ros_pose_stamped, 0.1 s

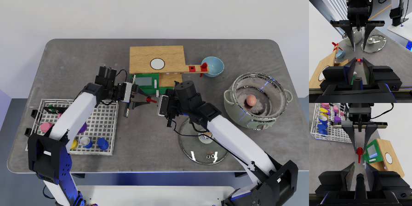R 367 -21 206, 48 57 -67, 87 -20 45, 29. L 380 28 200, 2 -91 -42, -86 19 -46, 21. Camera -4 8 915, 46 -1 -89, 0 -100 1
right_pose: {position: {x: 0.3668, y: -0.0214, z: 0.2058}, orientation: {x: -0.660, y: -0.631, z: -0.404, w: 0.046}}
right_gripper: {position: 0.0287}
left_pose: {position: {x: 0.3804, y: 0.0283, z: 0.2002}, orientation: {x: 0.426, y: -0.727, z: 0.471, w: 0.260}}
left_gripper: {position: 0.0215}

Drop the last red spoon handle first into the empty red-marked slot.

right_pose: {position: {x: 0.3826, y: -0.0027, z: 0.1823}, orientation: {x: -0.677, y: -0.628, z: -0.382, w: 0.045}}
right_gripper: {position: 0.0283}
left_pose: {position: {x: 0.3804, y: 0.0283, z: 0.2002}, orientation: {x: 0.426, y: -0.728, z: 0.471, w: 0.260}}
left_gripper: {position: 0.0000}
